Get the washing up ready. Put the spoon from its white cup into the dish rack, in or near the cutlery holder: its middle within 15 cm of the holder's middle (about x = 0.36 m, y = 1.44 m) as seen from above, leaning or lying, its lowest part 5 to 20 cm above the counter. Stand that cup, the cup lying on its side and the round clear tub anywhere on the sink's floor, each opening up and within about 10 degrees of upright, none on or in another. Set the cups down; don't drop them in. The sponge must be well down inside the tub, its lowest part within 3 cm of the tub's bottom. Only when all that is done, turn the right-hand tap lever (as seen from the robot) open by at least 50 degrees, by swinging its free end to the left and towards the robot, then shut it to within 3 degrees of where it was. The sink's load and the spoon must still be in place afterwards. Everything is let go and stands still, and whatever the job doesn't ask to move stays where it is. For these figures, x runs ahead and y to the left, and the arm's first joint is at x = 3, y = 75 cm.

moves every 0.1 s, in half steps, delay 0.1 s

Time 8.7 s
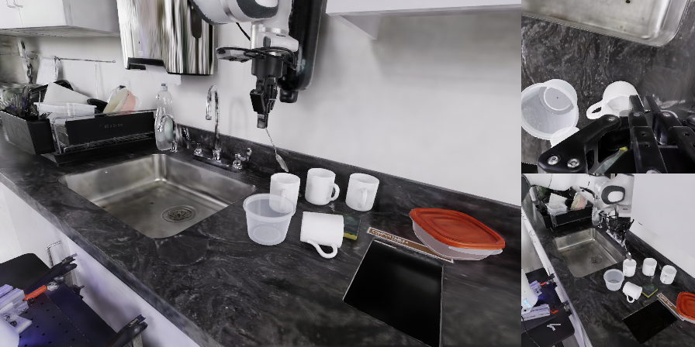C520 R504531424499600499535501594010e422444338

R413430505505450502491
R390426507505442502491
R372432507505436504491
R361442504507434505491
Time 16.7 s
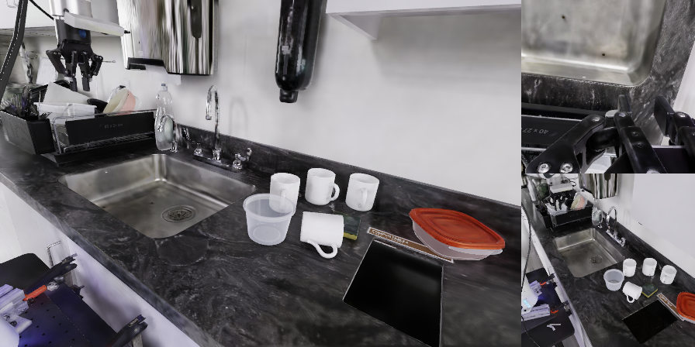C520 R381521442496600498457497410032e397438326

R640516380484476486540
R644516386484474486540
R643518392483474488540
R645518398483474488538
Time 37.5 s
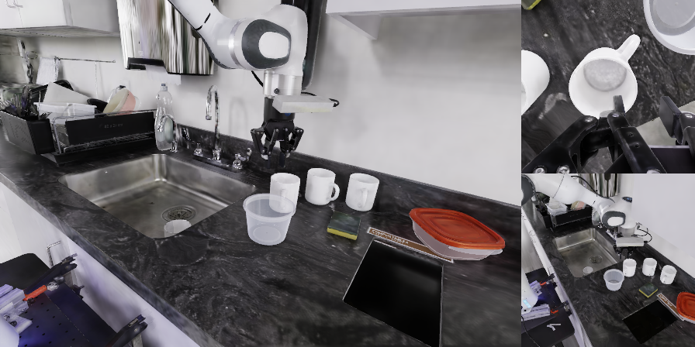C520 R514557411501600500410501456040e426448343

R503570499
R503570499
R502558501
R502544501
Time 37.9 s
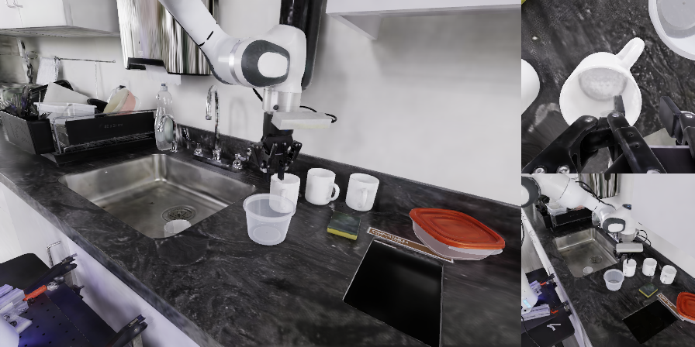C520 R514567411500600499410500456040e428450346

R499526502
R499512502
R499506502
R497504501
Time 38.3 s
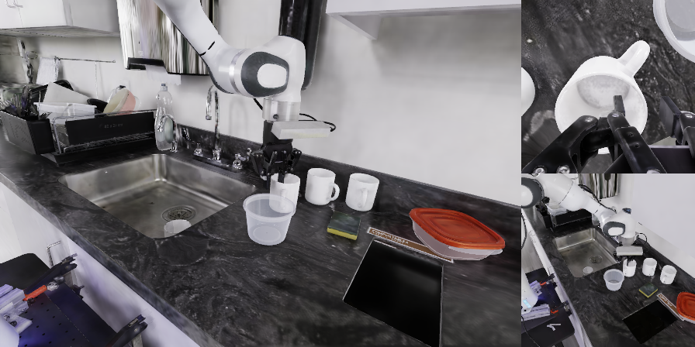C520 R515569411500600499410500456040e429451348

R497504501
R497504501
R496502500503500497460
R495500498503500499460
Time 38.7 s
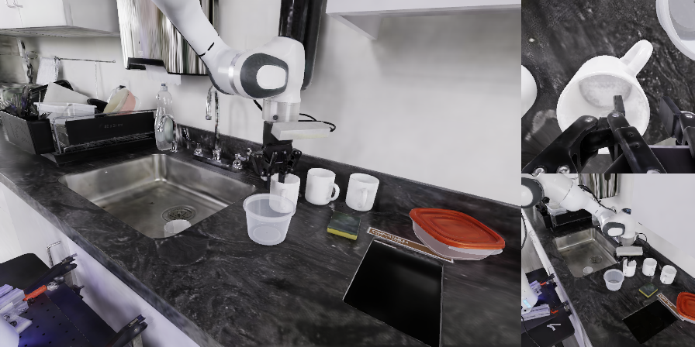C520 R515570412502600500410502456037e429451348

R495496498501502498463
R497494497500502500473
R497492497500502500483
R499494497500502500493
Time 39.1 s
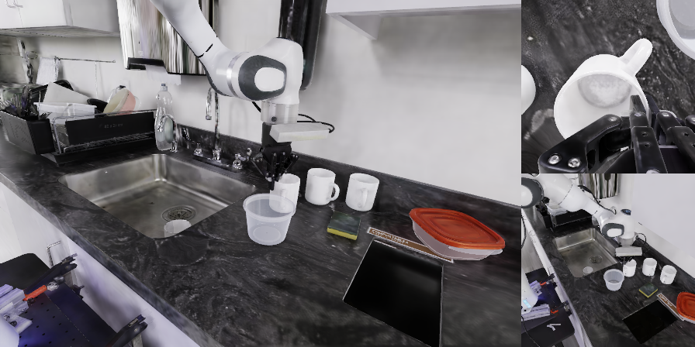C520 R514570412502600501410502456005e429451347

R499496497500500500495
R500494500500500500495
R502494501498500499495
R502494501
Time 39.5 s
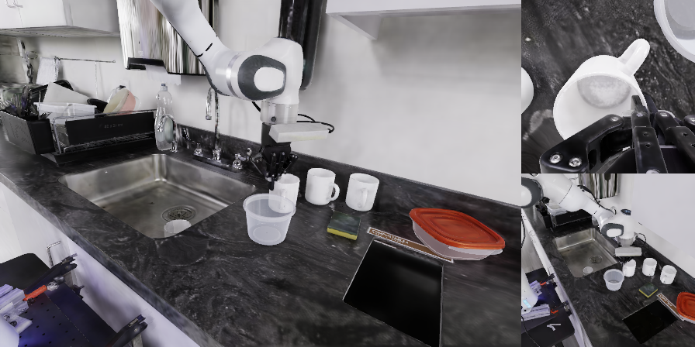C520 R514570411502600501410502456005e429450347

R502496501
R502496501
hold
R502484501
R502470501
R499448502
R499432502
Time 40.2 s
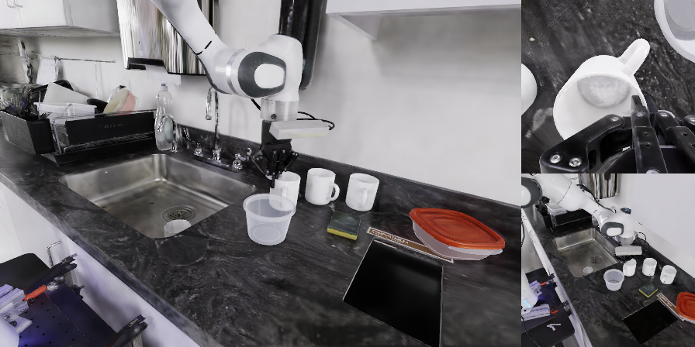C520 R514567411502600501410503456005e428449345

R499432502
R500440500
R501464498
R501484498
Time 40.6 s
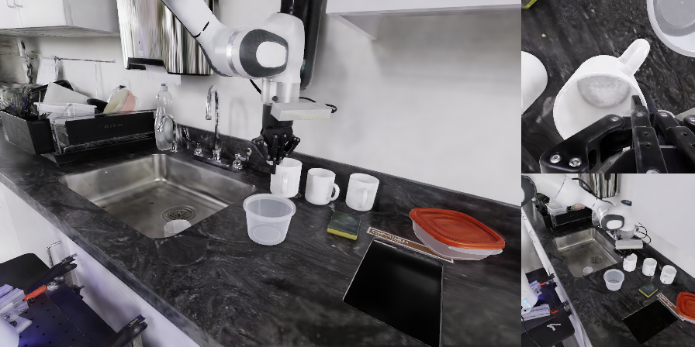C520 R514558412503600502410503456005e426447342

hold
R503504499
R504504500
R505502502
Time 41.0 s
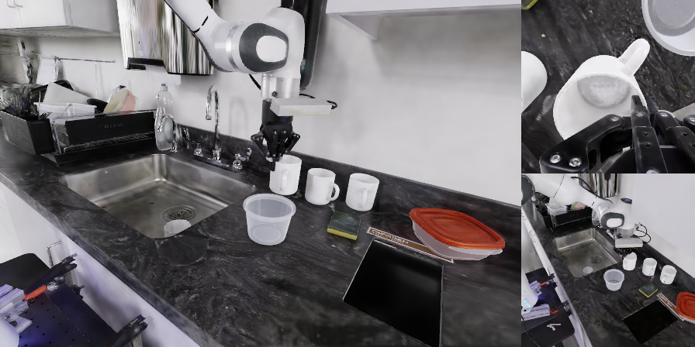C520 R514557411502600501410502456005e426447341

R507502503
R505504504
R505504504
R501504503
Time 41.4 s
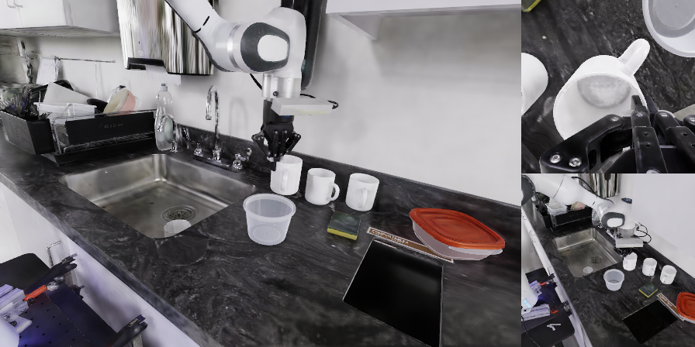C520 R514557411502600500410502456005e426447342

hold
hold
hold
hold
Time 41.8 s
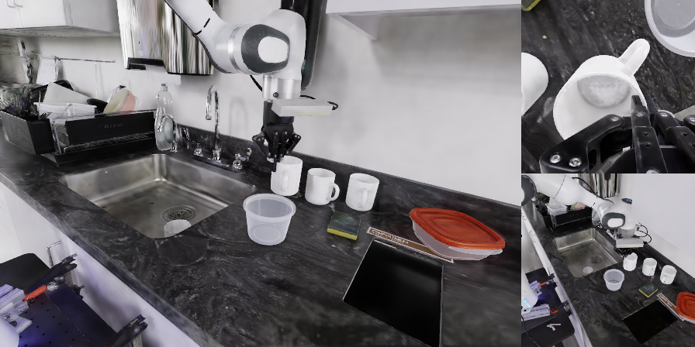C520 R514558411502600500410502456005e425447342

R489482495
R479468489
R453444477
R431424468
R397416457
R370416448
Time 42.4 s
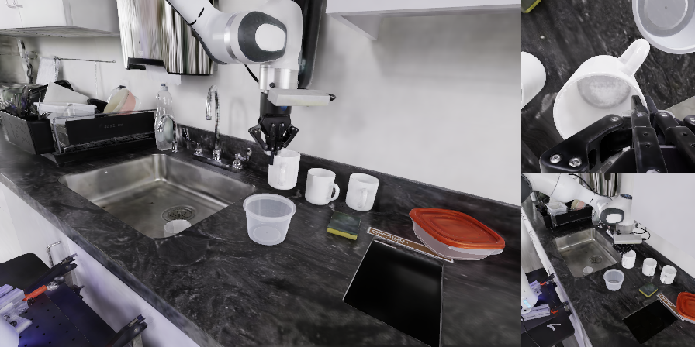C520 R510550410502600498410501457005e421444336

R353428451
R344438458
R350454474
R361466487505500498495
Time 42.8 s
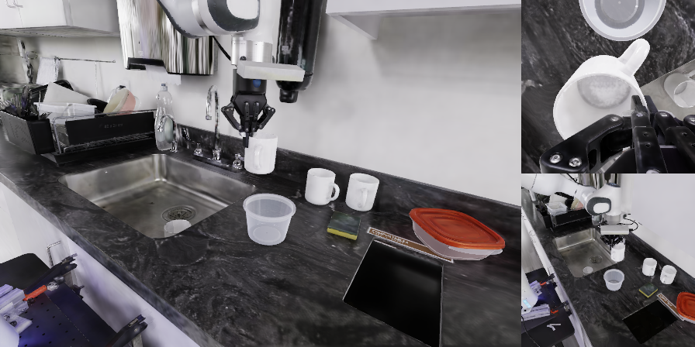C520 R491539405501600499410501457005e413439323

R378482505505504498495
R390492517505506498495
R406508531503514499495
R418518543503520499495
